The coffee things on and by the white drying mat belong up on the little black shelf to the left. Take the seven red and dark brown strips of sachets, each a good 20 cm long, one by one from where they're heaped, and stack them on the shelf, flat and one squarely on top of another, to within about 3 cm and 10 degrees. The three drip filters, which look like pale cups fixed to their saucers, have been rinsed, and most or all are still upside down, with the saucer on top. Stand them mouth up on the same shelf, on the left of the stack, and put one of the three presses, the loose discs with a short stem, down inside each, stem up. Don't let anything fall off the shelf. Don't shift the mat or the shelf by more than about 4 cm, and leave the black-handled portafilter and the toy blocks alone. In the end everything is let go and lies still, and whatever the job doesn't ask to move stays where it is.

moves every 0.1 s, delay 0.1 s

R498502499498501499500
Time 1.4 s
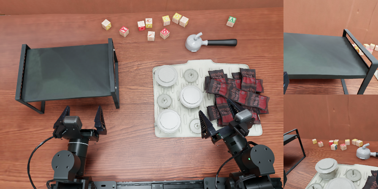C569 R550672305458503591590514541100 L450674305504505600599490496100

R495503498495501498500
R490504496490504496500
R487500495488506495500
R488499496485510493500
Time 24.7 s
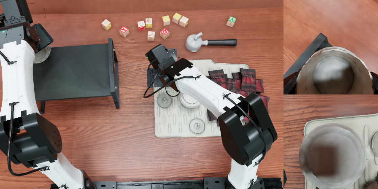C569 R518706344502592540600497501100 L403667356460582542574501567076

R499502504 L504524494496502497490
R500502504 L503521494497502497490
R500503504 L503521494496502497490
R500502504 L504519493497502497490
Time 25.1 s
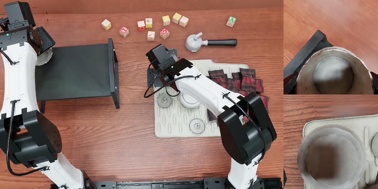C569 R518706344502592540600497502100 L403671356461582541575502567076

R500503504 L503518494497502497490
R500502504 L504516493497502497490
R500501503 L504511494497501498490
R499500502 L504510494497501498490
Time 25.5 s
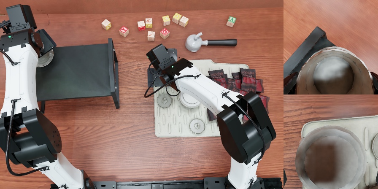C569 R518707345502592540600497502100 L403674356461582541575502566076

R499499502 L504509494497501498490
R498499503 L504509494498501498490
R498499503 L504509494498501498490
R499499502 L503507495498501498490
L503504496
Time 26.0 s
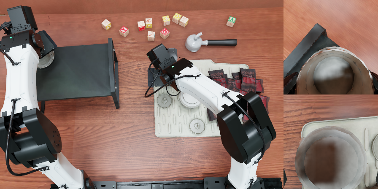C569 R518707345501592540600498502100 L403675356462583541575502566076

L503504496
L502503496
L502504496
L501503497
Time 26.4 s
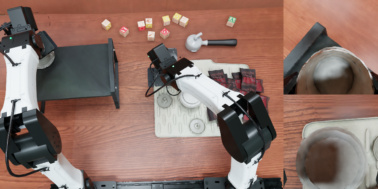C569 R518707345500592540600498503100 L403675355462583541575501566076

L501503498
L500503499
L500503499
L500503499
L501503499
L500503499
L500502499
L500502499
L500502500
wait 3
L500501500500500500515
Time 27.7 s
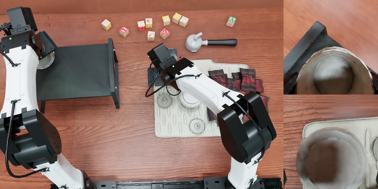C569 R518707345500592540600498503100 L403675355463583541575501566076

L500501500500500500515
L500502500499500500513
L498494505
L498493506503499501500
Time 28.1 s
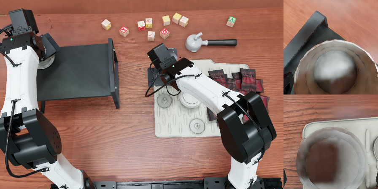C569 R518707345500592540600498503100 L404678353464585538576503565089

L498493506503499501500
R500504504 L499483507505500501500
R501508506 L500475508506500502500
R501509506 L500476507505500501500
R501512504 L502477503503500501500
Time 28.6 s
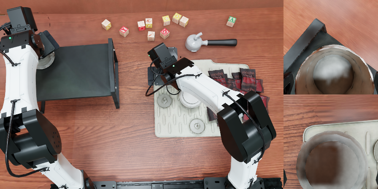C569 R518708347500591541600499502100 L404674355464584541576501565089

R499511503 L503479500
R499510503 L503480500
R499510503 L502482500
R500509502 L502483500
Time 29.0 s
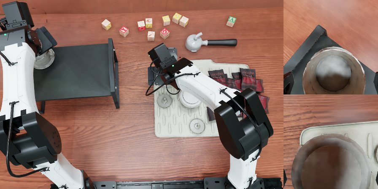C569 R518710348500591541600499502100 L404669355464584541576501565089

R500509502 L502484499
R499508502 L502484499
R499509501 L502484500
R499508501 L502486500
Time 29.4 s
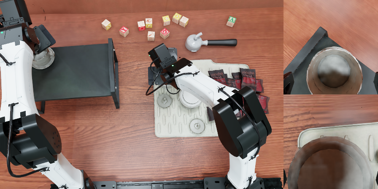C569 R518712349501591541600499502100 L404666354464584541576501565089

R499506500 L502490501
R499505500 L502493500
R499504500 L502493500
R499504500 L502493500
R499504500 L502493501
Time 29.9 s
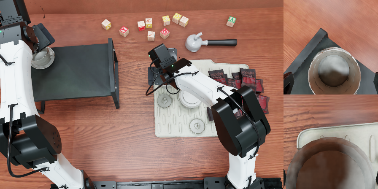C569 R518713349501591541600498502100 L404665354464584541576501565089

R499503500 L502494501
L502495500
L502497500
L501497500
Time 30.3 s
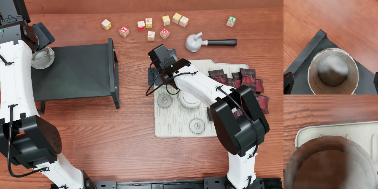C569 R518714349501592540600498503100 L404664354464583542576501565089

L500497499
L499498499
hold
hold
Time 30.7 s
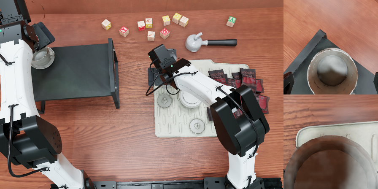C569 R518714349501592540600498503100 L404664354463583542576501566089

hold
R500499501501500501460
R500499501501500501460
R501500500500500500460
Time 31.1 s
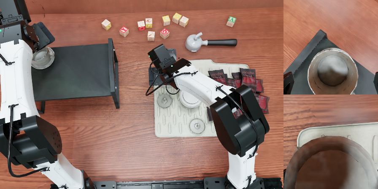C569 R518714349500591541600499503093 L404664354463583542576501566089

R501500499500500499460
R501500499500500500460
R500493499 L505496497500500497500
R500486500502500501490 L509492494500501495500
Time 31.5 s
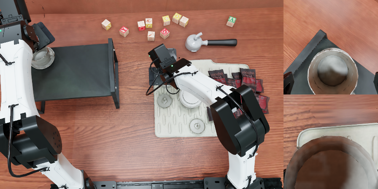C569 R518714349500591540600499503093 L404664354463584541575501566089

R500471499502500503490 L519484491501502490500
R499456498503500504490 L528477490503503485500
R497456501504500505490 L525478495505503487500
R493451502508500512490 L529477495506504486511
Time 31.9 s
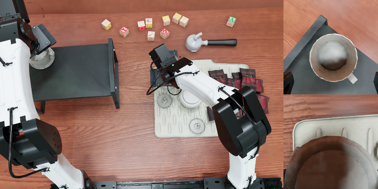C569 R519710346501593537600498503093 L409660350471588539575496565089

R493452497508500517490 L533478491504504483511
R495454488507500522490 L539478488503505480506
R496459480505501524490 L542475489505505478500
R495464476504500525490 L544475487505505477500
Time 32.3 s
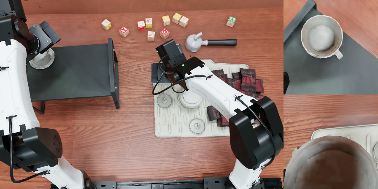C569 R518698344482587545598518504093 L420654344488591539575482563100

R493466475503500526490 L545477486504505476500
R492466475502500526490 L546479486503505476500
R492465475502500526490 L546480486503505476500
R492466475502499526490 L547481485503506475500
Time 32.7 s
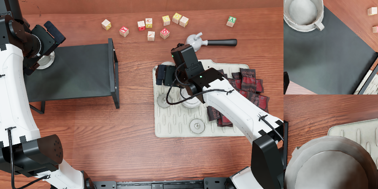C569 R518690339465580548592538504093 L430649339506591540572468562100

R493466475502499526490 L547481484503506475500
R493468475501499526490 L548484482502506475500
R493468474501498526490 L550489480500506474500
R493469473501498525490 L550494479499506473500
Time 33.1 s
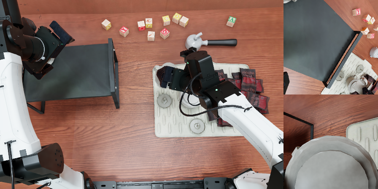C569 R517682334447567552580559506093 L442643334526586543567452557100

R493469473501498525490 L549496479498506473500
R493470474500498525490 L549496479499506473500
R494471474500498524490 L549495480499506473500
R495472474499498523490 L549496479498506473500
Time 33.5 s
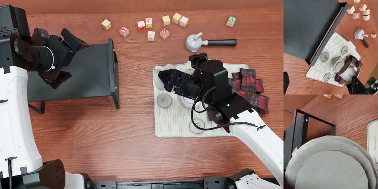C569 R516673328433550554564576509093 L455643327546579541557438555100

R495473474499497523490 L548497479498506473500
R496473475500497523490 L548499478497505473500
R496475474499497523490 L547500476497505473500
R497476474498498522490 L546502475496506473500
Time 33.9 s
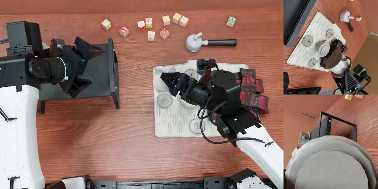C569 R515665322423531556545588513093 L469643321563566541544426550100

R497476475498498521490 L545504474494506473500
R497477476498498521490 L545506474493506473500
R497479476498497520490 L543507474492506474500
R497487481497497514490 L531506478490505480500
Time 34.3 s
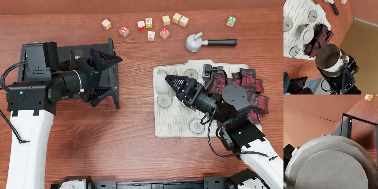C569 R516657317419511557524596515093 L483644315579547540527415546100

R496489482497496512490 L525508480489505482500
R496489483498497512490 L523508484492505484500
R496488483499497511490 L523510482492505485500
R497489485499497510490 L520509483491505487500
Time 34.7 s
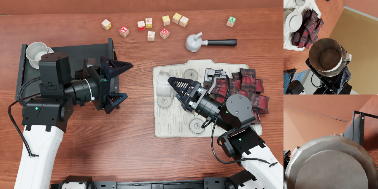C569 R515654314417504556514598515093 L489645312585537538518413545100

R498492488499498508490 L517509485491505489500
R498494490499498506490 L514509487492504491500
R498495490499498505490 L512509488493504492500
R498494491500499504490 L511509489494504493500
